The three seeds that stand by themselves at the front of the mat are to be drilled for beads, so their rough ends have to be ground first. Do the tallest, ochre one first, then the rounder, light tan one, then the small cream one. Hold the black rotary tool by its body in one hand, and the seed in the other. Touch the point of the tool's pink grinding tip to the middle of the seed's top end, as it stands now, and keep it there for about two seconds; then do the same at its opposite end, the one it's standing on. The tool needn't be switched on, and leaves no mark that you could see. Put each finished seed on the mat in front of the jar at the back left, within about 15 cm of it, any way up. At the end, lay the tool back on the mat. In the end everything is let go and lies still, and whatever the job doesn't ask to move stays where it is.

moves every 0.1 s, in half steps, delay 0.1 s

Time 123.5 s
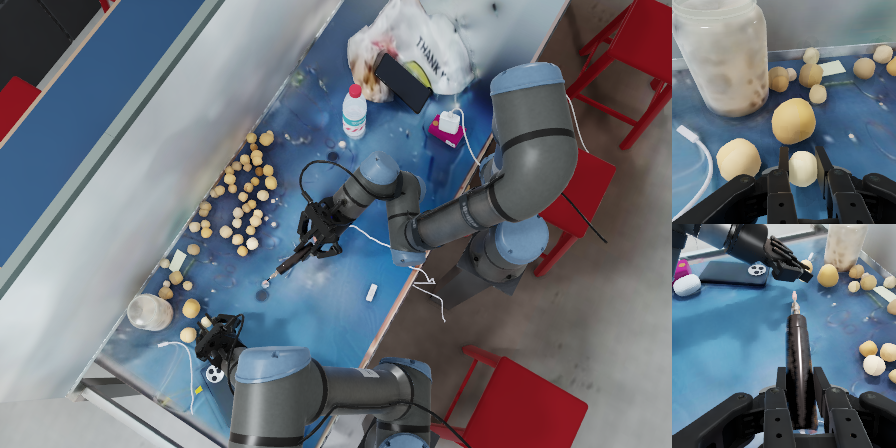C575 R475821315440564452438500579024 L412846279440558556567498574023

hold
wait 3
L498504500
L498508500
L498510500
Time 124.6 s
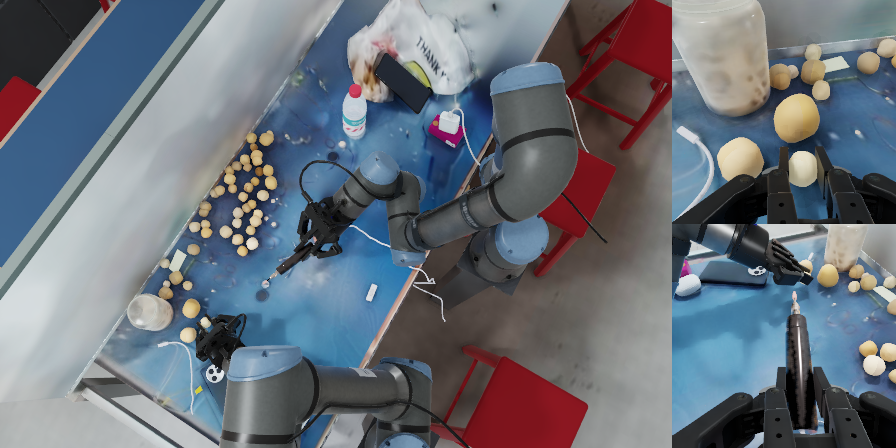C575 R475821315440564452438500579024 L411848279440557556568500574023

L498504500
L500504500
L500506500
L500506502
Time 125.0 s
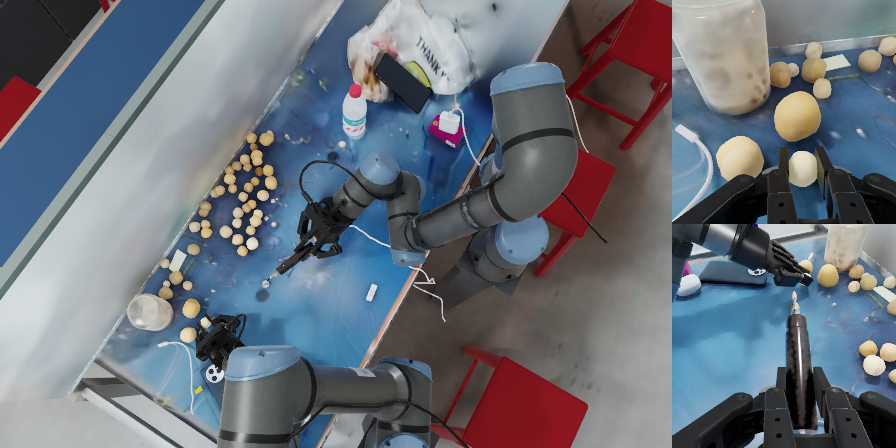C575 R475821315440564452438500579024 L411849279440557556568500574023

L499506502
L499506502
L498506500
L500506500
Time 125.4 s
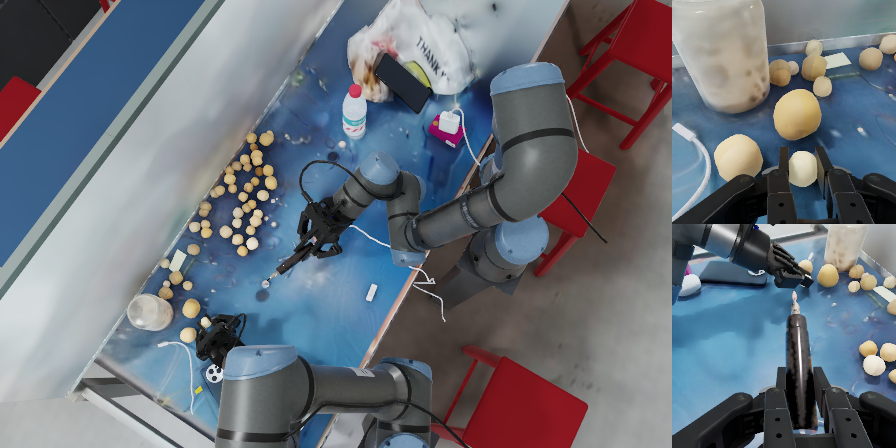C575 R475821315440564452438500579024 L411850279440557556568500574023

L498506500
L498506500
L498504500
hold
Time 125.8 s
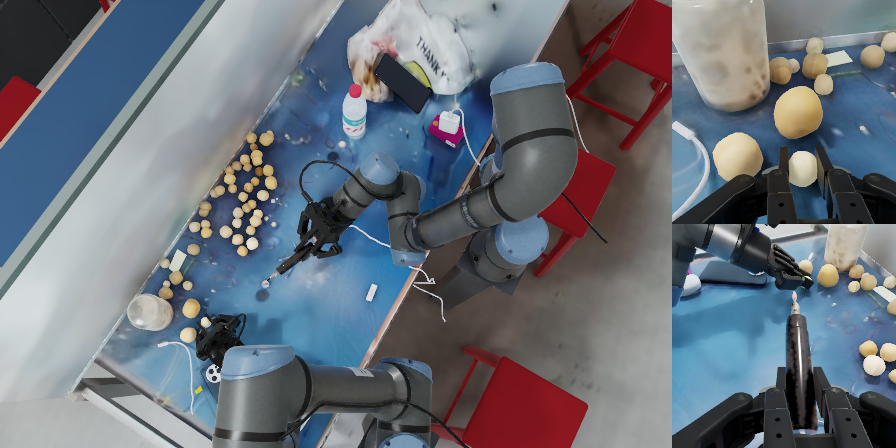C575 R475821315440564452438500579024 L411851279440557556568500574023

hold
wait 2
L500500500500500500514
L500500500500500500514
L500500500500500500514
